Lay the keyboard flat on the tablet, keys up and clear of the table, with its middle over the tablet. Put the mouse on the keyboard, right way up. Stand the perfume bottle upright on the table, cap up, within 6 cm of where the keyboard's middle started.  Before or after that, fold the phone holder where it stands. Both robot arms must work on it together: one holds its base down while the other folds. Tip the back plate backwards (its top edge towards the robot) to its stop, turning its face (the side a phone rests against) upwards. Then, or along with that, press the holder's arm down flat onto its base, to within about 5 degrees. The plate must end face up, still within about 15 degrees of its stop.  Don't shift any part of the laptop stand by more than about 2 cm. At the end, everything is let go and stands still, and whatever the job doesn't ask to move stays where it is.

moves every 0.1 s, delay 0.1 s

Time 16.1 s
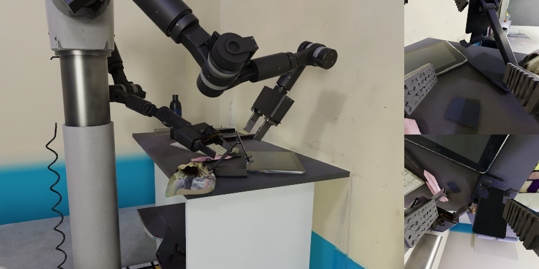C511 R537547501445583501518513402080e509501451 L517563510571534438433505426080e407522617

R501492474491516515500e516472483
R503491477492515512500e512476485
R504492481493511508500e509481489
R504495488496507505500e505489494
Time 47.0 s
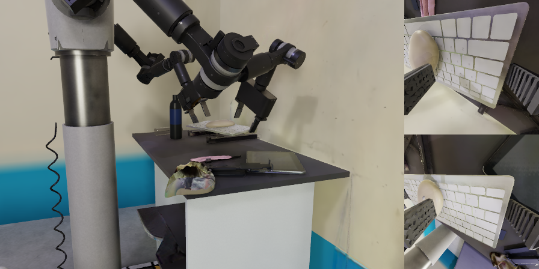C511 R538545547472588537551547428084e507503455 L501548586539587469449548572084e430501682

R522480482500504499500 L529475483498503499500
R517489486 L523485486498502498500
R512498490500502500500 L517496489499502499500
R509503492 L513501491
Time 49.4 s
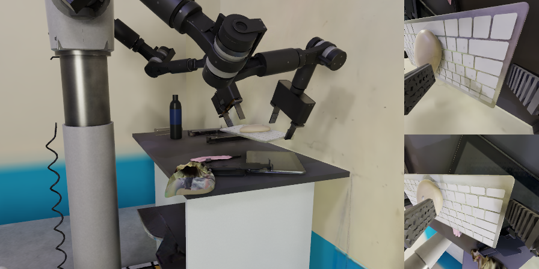C511 R565548524479589541540546421084e511496445 L535549569536584459462553576084e444492655

R509497492500502500500 L513493490498502499500
R509496492 L513494490
R509496493501502501500 L513494490499501499500
R509501494 L512498490
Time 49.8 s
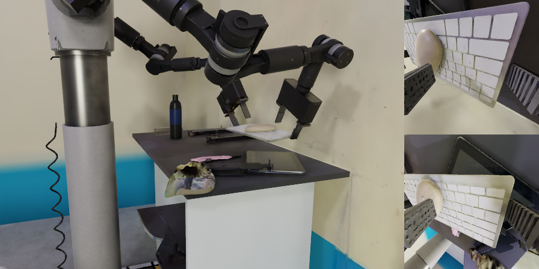C511 R568547520480589542538546420084e512495444 L539548567535583458464554576084e446490651

R508506494500502500500 L511503491499502500500
R507508494 L510505491
R507508494 L511505491498501500500
R507508494500502500500 L510505490
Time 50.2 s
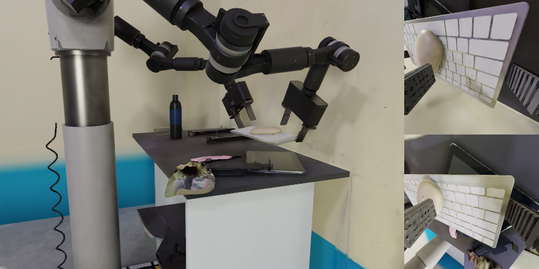C511 R572549517481589542536546419084e513494444 L544550564534583456466554577084e448487645

R507508495 L510506491499501500500
R507508494 L510506490
R505506496 L507503491498501500500
R502508499 L503505494
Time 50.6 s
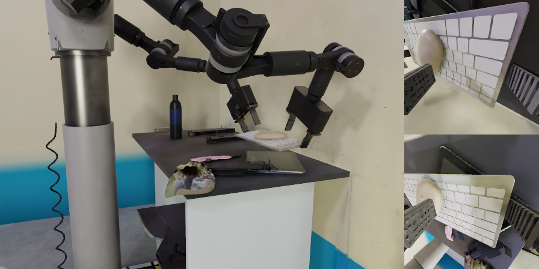C511 R575553514482589542535546418084e513494444 L548554562534583455468555577084e449484638

R500512502 L501510497
R498514502 L500512497
R498514502 L500512497
R499514502 L500512496
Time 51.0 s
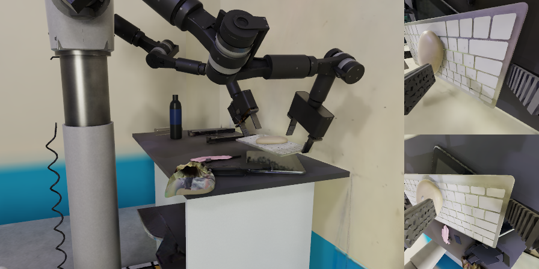C511 R576557514482589542535546418084e512495445 L548559561533582454469556577084e449483635

R499515502 L500513497
R498511502 L500508497
R498509501 L499506497
R499509501 L500507497
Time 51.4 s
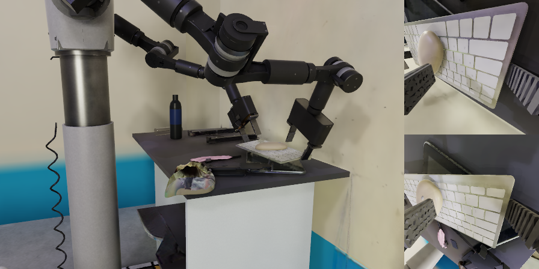C511 R576563514482589542535546418084e512496446 L548564561533582454469556577084e449483632

R499508501 L500506498
R500506500 L499504499
R501504498 L499502500
R501502498 L498501501
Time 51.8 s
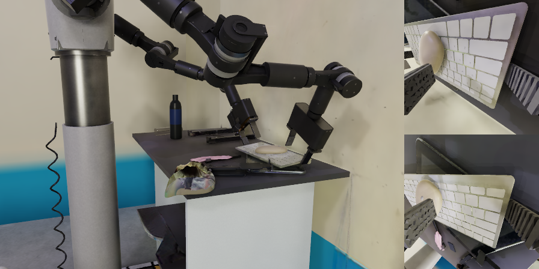C511 R576566514482589542535546419084e512496447 L548566561533582453469556576084e448484632

R502501497 L498500503
R503500495 L498501506
R503500494 L497500507
R503499493 L497500508
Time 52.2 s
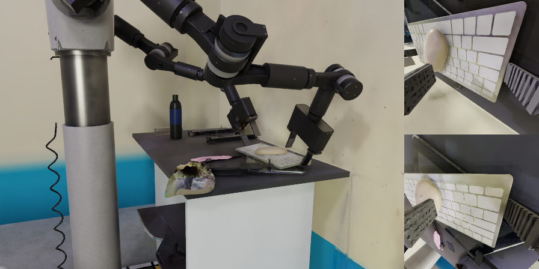C511 R576567513481588543535547419082e512496447 L548565562534581453469557576083e448486634

R502489494 L498491506
R502480496 L499482504
R502465498 L500476502
R502453499 L501474502
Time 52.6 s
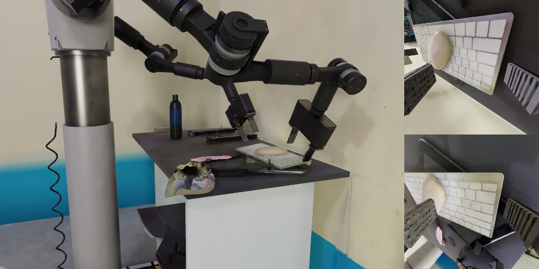C511 R576561511480588543535547419082e513494445 L546560563534581452468557575083e447488639

R503449499 L502472502
R503448499 L502472501
R502469499 L501484501
R502490499 L501495501
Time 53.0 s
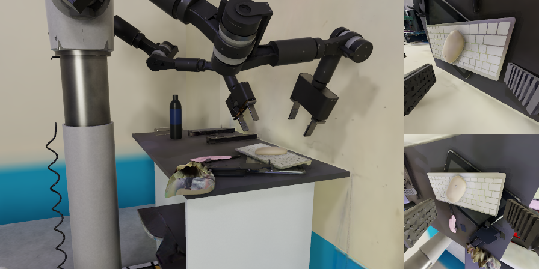C511 R577539511481588543536547419082e515489441 L547548563535581452469558576083e448486643

R500500499
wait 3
L499501507501500500500e500501507
L494504529503500502500e499501524
L486510558505500505500e497500547
